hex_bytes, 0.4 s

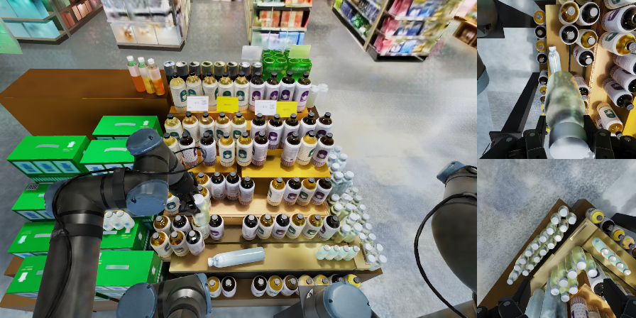R 827 782 377, -7 99 15, -76 4 -65, 87. L -125 651 346, 26 96 1, -2 0 100, 50. Camera 1259, 1 77 64, 100 -2 0

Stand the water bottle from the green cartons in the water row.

8008008008008008000093B988467E800800800E48
